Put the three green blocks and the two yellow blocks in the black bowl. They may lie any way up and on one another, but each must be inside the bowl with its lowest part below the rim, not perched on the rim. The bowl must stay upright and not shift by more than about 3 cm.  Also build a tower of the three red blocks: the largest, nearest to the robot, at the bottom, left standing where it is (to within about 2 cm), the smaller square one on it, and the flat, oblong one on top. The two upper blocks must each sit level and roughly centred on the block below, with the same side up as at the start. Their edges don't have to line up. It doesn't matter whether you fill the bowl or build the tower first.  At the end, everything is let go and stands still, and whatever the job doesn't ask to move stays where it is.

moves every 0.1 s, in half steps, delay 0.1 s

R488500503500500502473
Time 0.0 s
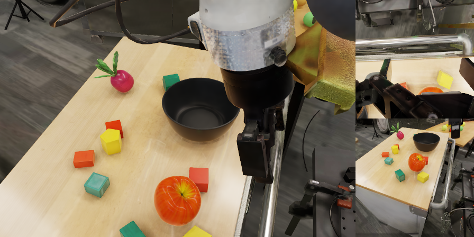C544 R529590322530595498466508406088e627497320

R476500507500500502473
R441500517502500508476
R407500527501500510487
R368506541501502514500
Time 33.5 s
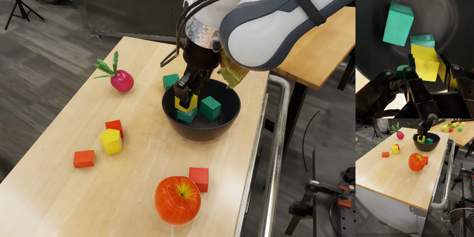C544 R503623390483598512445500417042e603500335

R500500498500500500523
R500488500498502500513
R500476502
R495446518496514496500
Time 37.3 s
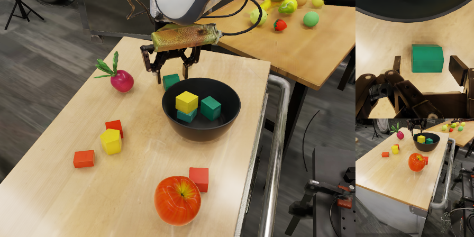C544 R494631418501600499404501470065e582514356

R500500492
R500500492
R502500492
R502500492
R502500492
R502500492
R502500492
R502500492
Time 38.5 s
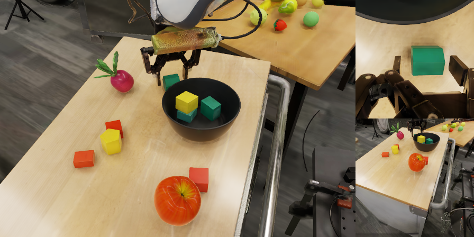C544 R494632418501600500404501472065e582514356

R502494492500500500460
R502492492500500500460
R502492492500500500460
R502492492500500500460
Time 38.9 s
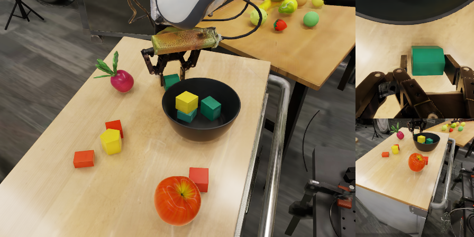C544 R494632418501600500404501472040e582514356

R502480492500500500460
R502470492500500500463
R502436492500500500463
R504406492500500500463
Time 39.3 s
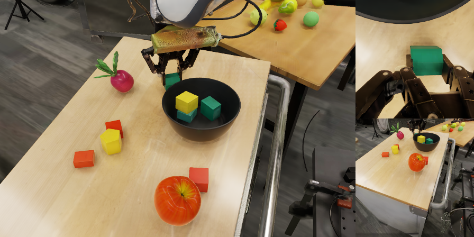C544 R493630419500600501404500472038e583513355

R511380483498502498490
R513364473496504498490
R523378443496512498490
R532398416496518498490
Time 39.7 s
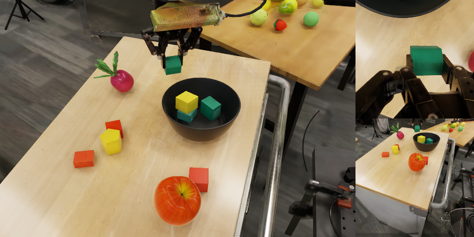C544 R494613417499600502403500474038e589508350

R548436378496526498490
R564466349494532498490
R574486334494536498490
R578492332494536500490
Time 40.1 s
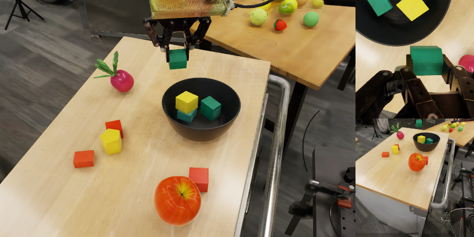C544 R499606400501600501401501488038e598503341

R571500353496532502490
R562508377498528504490
R546534414498522504490
R531558441498516504490
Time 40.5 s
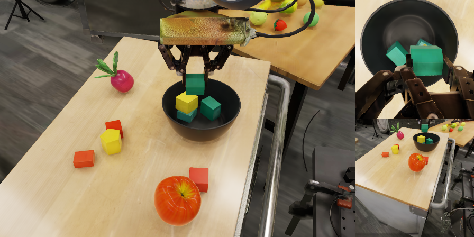C544 R508607381502600501400502502038e607499332

R518572467496510504490
R507578482496506504490
R499568490
R492560494
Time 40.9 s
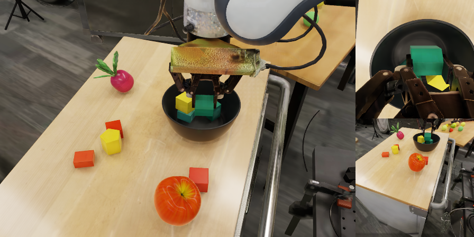C544 R511617378501600501400501506038e608498331

R490544496
R488530495
R490518498
R490508498
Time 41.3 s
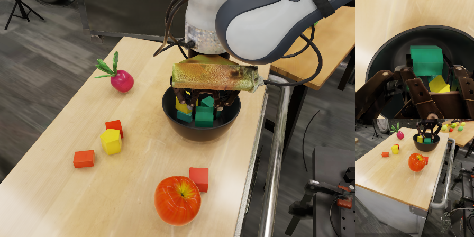C544 R511623377501600501400501506038e606499332

R490504498
R490504498
R490504498
R490504498
R490504498
R490504498
R492504498
R492502498
R492500498
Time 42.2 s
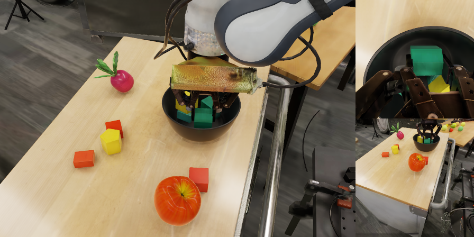C544 R511624377500600500400500507038e605499333

R494498498
R494498500
R494498500
R494498500
R494498500
R494498500
R494498500
R494498500
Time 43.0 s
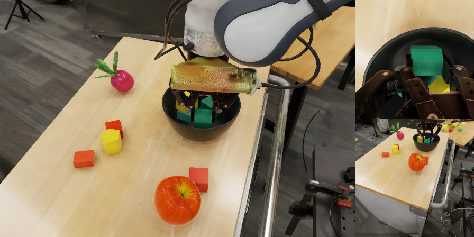C544 R511624377500600500400500507038e605499333

R496500502
hold
hold
hold
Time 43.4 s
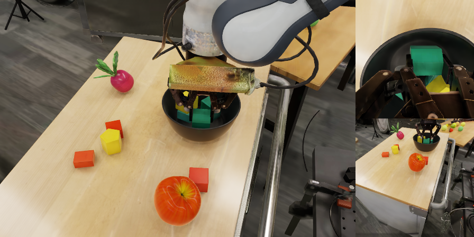C544 R510624377500600500400500507038e605499333

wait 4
R504498500500488500490
R508498502500478500490
R514498507500458500490
R519498511500442500490
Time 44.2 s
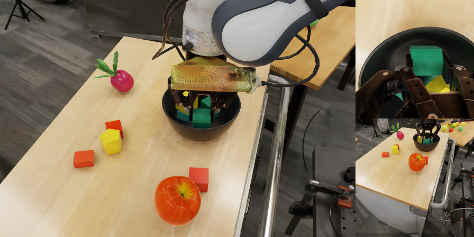C544 R510624377500600500400500498038e604499333

R521500511500446500490
R522502509500456500490
R520516505500472500490
R518530501500484500490
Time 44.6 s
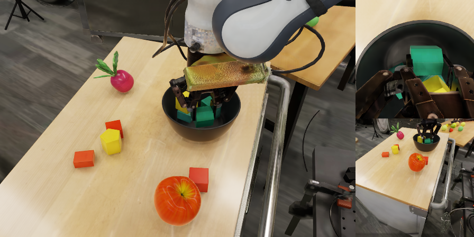C544 R511624379500600500403500475038e604499333

R514534499500492500490
R512534501
R510524502
R508514502
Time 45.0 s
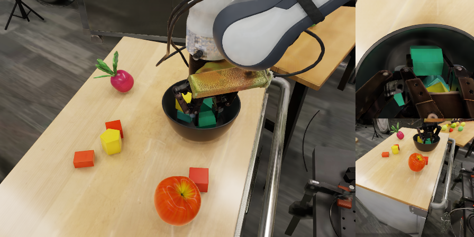C544 R512628379501600499404501473038e603500334

R508506504
R508502504
R508502504
R508502504
R508502504
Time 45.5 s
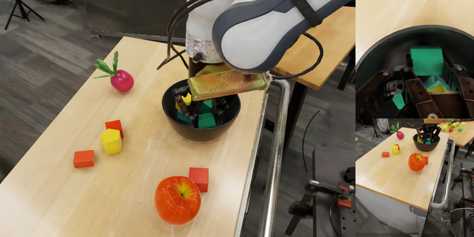C544 R512629379501600499404501473038e602500335

R510502502
R508500498
R506498496
R504496494
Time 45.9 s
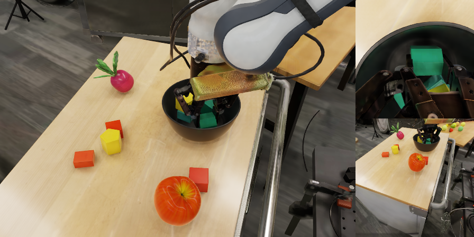C544 R513629380501600499404500472038e602500335

R502496494
R502496494
R502494494502498500529
R502494494502498500529
R502494496502500500529
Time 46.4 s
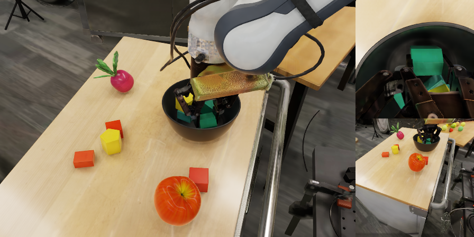C544 R513629380501600499404500472046e602500335

R504494496502500500519
R504482496502500500510
R504472496
R502438496
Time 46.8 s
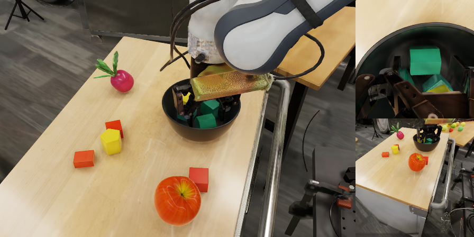C544 R512629380500600499404500472066e603500334

R500410494
R483398489500502498500
R465396482500506498500
R427424472498512498500
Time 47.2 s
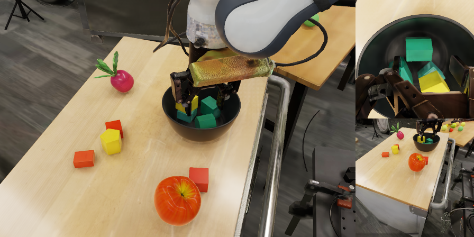C544 R510618380499600501404499472066e605499333

R396452463498518496500
R364478457496524494500
R342498456496526494500
R332514464496526492500
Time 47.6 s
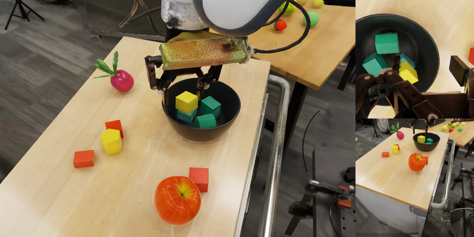C544 R494610374496600500402496479066e600501334

R329522471499526490500
R347534480500524490500
R363540485502524490500
R398536491502520492500
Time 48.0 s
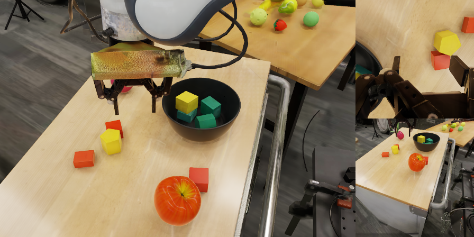C544 R472614369497600498401497488066e585508339

R426526494502516492500
R456512500504510492500
R476498503504508492500
R490492503504506492500
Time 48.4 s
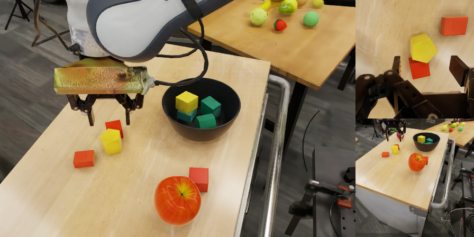C544 R463619368498600498400497492066e576513342

R496490502504506494500
R498490502504506494500
R500492500504506494500
R500494500504506494500
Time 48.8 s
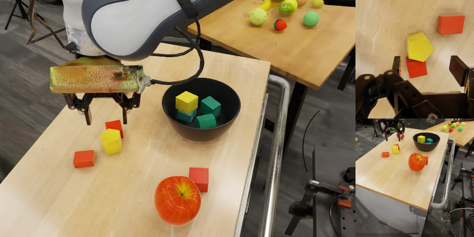C544 R463619368498600498400497492066e575514342

R502494500504506494500
R502494500504506494500
R502494500504506494500
R502494500504506494500
R502494500504506494500
R500494500504504494500
R498496498504504496500
R496498498
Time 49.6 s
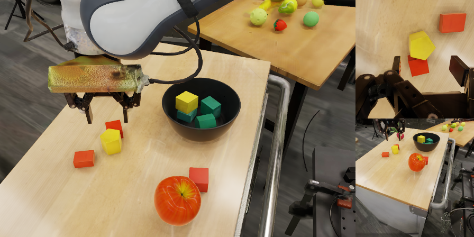C544 R463618369500600499400499495066e575514342

hold
hold
hold
hold
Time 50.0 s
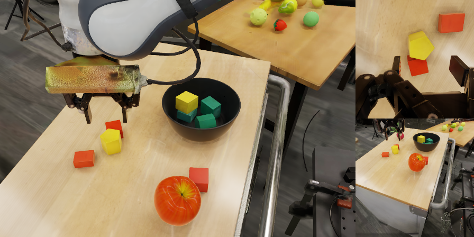C544 R463617368500600500400500495066e575514342

R500512500
R502522498
R502542498
R500560498
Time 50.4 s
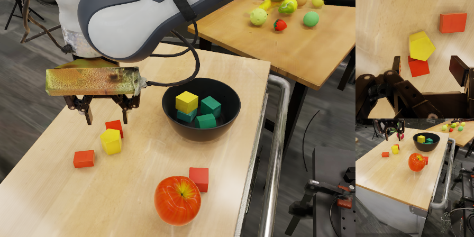C544 R463620368501600500400501495066e574515342

R498564500
R498562500
R498546500
R500530502
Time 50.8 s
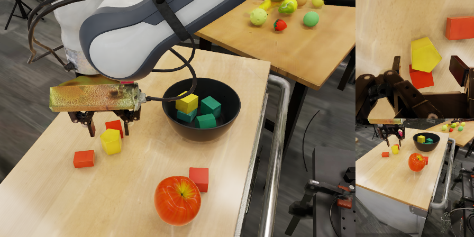C544 R463628368503600499400502495066e571517343

R500514502
R502506502
hold
hold
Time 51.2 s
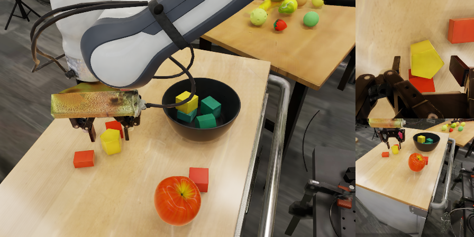C544 R463630368502600499400502495066e570518344

hold
R502502502
R506502502
R508498500
R506496500
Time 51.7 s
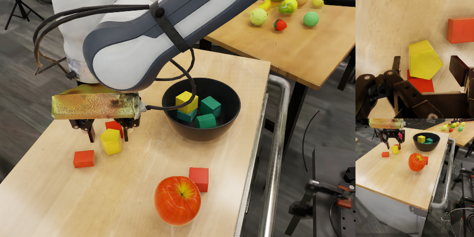C544 R463631368501600499400501495066e570518344

R506494500
R506494500
R506494500
R506494502
R508494500
R508494500
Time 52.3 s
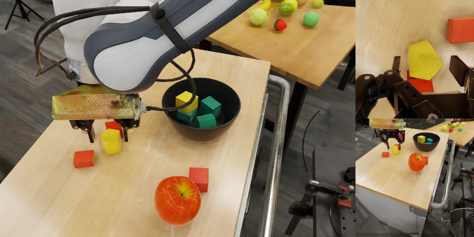C544 R462631368500600500400500495066e570518344

R508494500
R506494500
R506494500
R504494498
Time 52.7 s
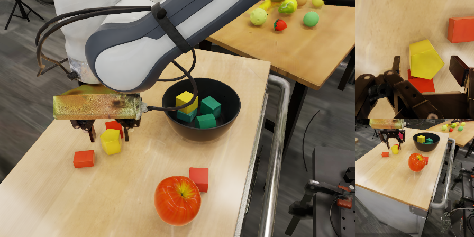C544 R463631368500600500400500495066e571518344

R504496498
R504496498
R504498498
R504498500
R504498500500500500460
R502496500500500500460
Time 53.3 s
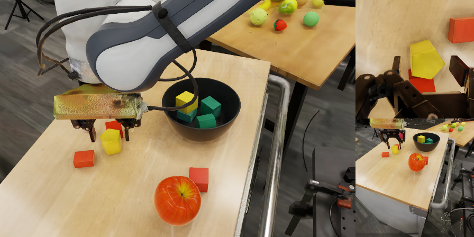C544 R463631368500600500400500495062e571518344

R502496500500500500460
R502496498500500500460
R502482490500500500460
R503470480500500500461
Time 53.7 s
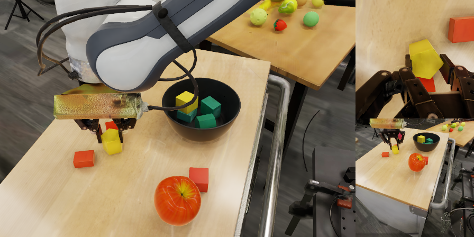C544 R463631368500600500400500495040e571517343

R517432487500498500461
R532400496498494498461
R573374520498484496490
R606360537496474496490
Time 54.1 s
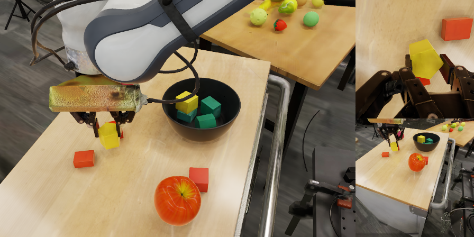C544 R464620368499600502400499494040e577513341

R646376553496462496490
R669398561492456498490
R683438561492452498490
R687468557492450498490
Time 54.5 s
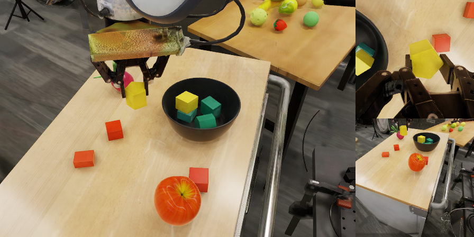C544 R483603380500600503403501476040e592504338

R680490551492450498490
R666500544492452500490
R631522533492458502490
R601540525494466506490
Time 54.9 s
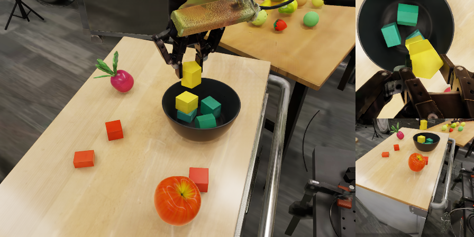C544 R508603390503600502410504456040e606499334

R562562509494474506490
R532576500494482506490
R510572495494488504490
R498562494496492504490
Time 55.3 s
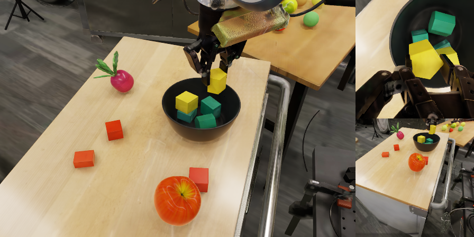C544 R517612392502600502414503449040e610498332

R490546498496494504490
R486534501496494504490
R486520501496494504490
R486510501496494504490
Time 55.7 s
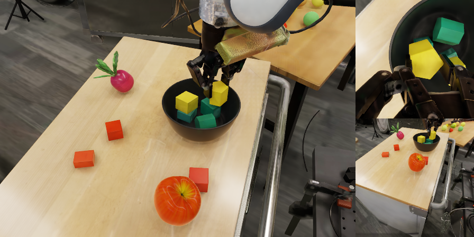C544 R518618391502600502414502448040e609498333

R486506501496494504490
R486504501496494502490
R488504501494494502490
R488504501494494502490
R488504501494494502490
R488504501494494502490
R488504501494494502490
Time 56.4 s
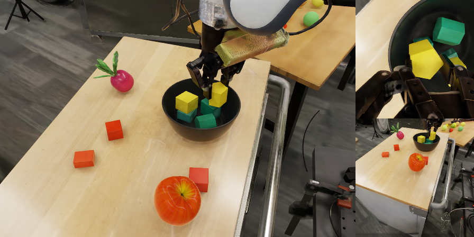C544 R518618391501600502415502448040e608499333

R488504503496496502490
R488502503
R488502503
R488502503
R488502503496498502520
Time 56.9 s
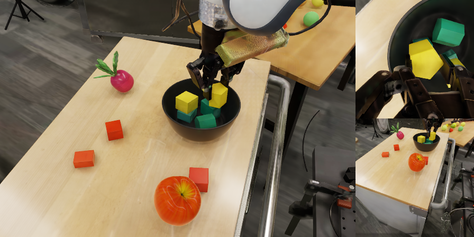C544 R518619391501600502415502447040e608499333

R488500503496498502520
R488500503496498502519
R488500505498498502512
R488486503
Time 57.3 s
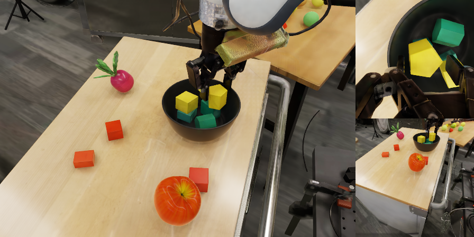C544 R518619391501600501415501447059e608499334

R488472503
R474444499
R462418492496502500500
R427422478496508500500
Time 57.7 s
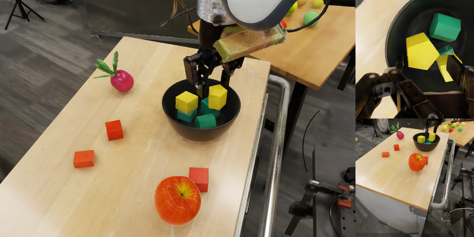C544 R515615392500600501415501447059e608499333

R394434465496514500500
R358464451496522498500
R333490446494526496500
R314528447494528494500
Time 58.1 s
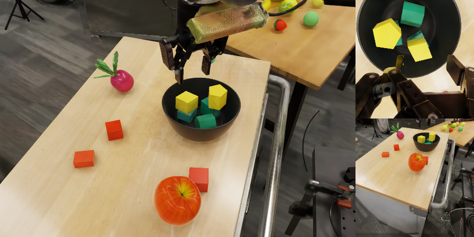C544 R499605386497600502412498453059e602500335

R308556454496528492500
R323570467496526492500
R341574476498524492500
R378556488500520492500
